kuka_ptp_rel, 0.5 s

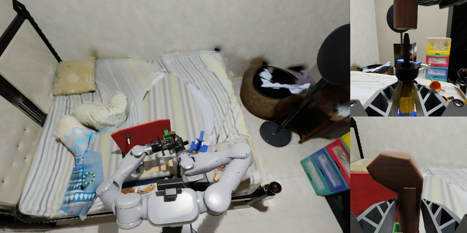R joints -4 -43 -27 -134 79 -17 -75, 444 -41 447, 95 22 -21, 22 -97 -2, 24. L joints 59 -50 -36 -82 -48 -12 -43, 440 -28 341, 24 -97 -4, -97 -24 0, 14. Camera -106 -20 1524, 55 -4 -84, -10 -99 -2

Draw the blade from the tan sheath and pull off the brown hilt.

R: PTP_REL {A1 1.41, A2 0.66, A3 1.15, A4 -1.07, A5 1.90, A6 1.13, A7 0.14}
R: GRIP(0.0)
L: PTP_REL {A1 0.01, A2 -0.03, A3 0.03, A4 0.30, A5 0.07, A6 -0.18, A7 -0.14}
L: GRIP(0.0)
